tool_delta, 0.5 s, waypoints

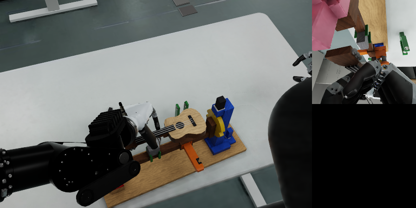R 357 653 567, -98 8 19, 17 -21 96, 32, tips -46 122 179, -51 176 197, -52 124 145, -72 130 134, -91 136 124. L 7 676 396, 71 71 3, -9 5 99, 17, tips 52 115 185, 55 170 196, 55 125 144, 76 130 135, 96 133 126. Camera 858, 0 82 58, 100 0 0

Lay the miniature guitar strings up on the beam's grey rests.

R500500500500500501504t500501500r500500500 L498499515500500502483t500500500
